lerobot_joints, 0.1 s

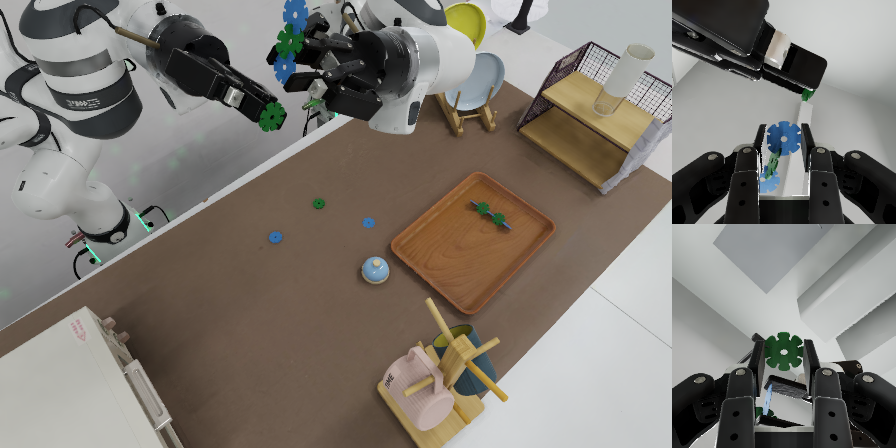R joints 40 -28 -13 -117 -103 154 -129, 558 -204 638, 100 5 5, 0 70 -71, 32. L joints -33 24 -14 -62 -113 128 -95, 565 -172 681, 3 -91 42, 94 -12 -32, 32. Camera 877 -376 957, -42 36 -83, 65 76 -1
{"right_j1.pos": 40.0, "right_j2.pos": -27.7, "right_j3.pos": -13.5, "right_j4.pos": -116.5, "right_j5.pos": -103.4, "right_j6.pos": 154.4, "right_j7.pos": -129.3, "right_grip.pos": 36, "left_j1.pos": -33.0, "left_j2.pos": 24.2, "left_j3.pos": -14.3, "left_j4.pos": -62.5, "left_j5.pos": -113.3, "left_j6.pos": 128.3, "left_j7.pos": -94.9, "left_grip.pos": 36}

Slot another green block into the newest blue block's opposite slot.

{"right_j1.pos": 40.0, "right_j2.pos": -27.7, "right_j3.pos": -13.5, "right_j4.pos": -116.5, "right_j5.pos": -103.4, "right_j6.pos": 154.4, "right_j7.pos": -129.3, "right_grip.pos": 0, "left_j1.pos": -34.2, "left_j2.pos": 24.6, "left_j3.pos": -13.4, "left_j4.pos": -62.1, "left_j5.pos": -111.3, "left_j6.pos": 129.8, "left_j7.pos": -95.3, "left_grip.pos": 0}
